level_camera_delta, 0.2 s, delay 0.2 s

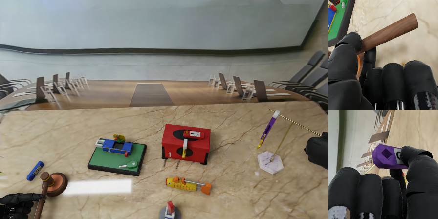R 488 594 419, 47 72 51, 74 -1 -67, 9, tips 14 -135 183, 14 -155 183, -3 -130 114, 11 -124 105, 25 -126 96. L -423 748 329, 91 -3 40, 2 100 4, 12, tips -8 143 198, -10 155 184, -25 138 99, -4 131 97, 12 130 94. Camera 810, -1 71 70, 100 2 0

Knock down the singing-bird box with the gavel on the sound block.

R497498501500500500491t500500500i500500500 L499514499500500500488t500500500
